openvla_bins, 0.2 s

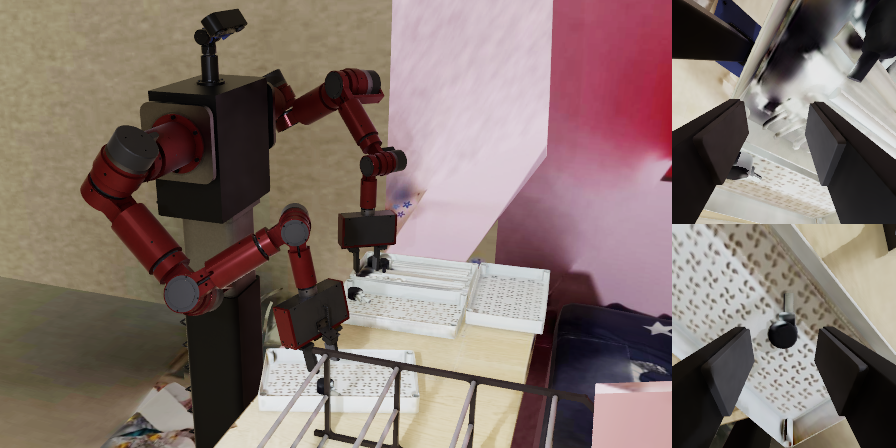R -27 273 1507, 19 94 29, -71 33 -63, 45. L 81 111 2017, -2 95 32, 96 -7 26, 44. Camera 851, 0 -94 -34

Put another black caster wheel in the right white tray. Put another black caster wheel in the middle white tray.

128 128 128 128 128 128 147 139 122 143 131 144 133 139
